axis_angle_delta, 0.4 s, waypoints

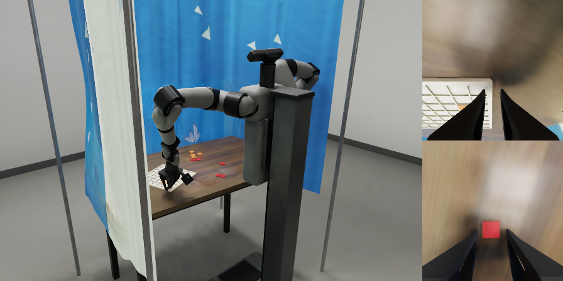R 222 -249 22, -5 34 -94, 98 17 0, 40. L 265 312 24, 22 9 -97, -36 93 0, 21. Camera -852 983 719, 72 -60 -34, -64 -77 0

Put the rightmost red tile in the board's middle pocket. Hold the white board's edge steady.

right position: -0.2 0.1 -0.7; rotation: -0.11 0.03 0.99 0.7; gripper: 4.0
left position: 0.7 -0.3 0.0; rotation: -0.10 -0.82 -0.56 1.0; gripper: 2.2
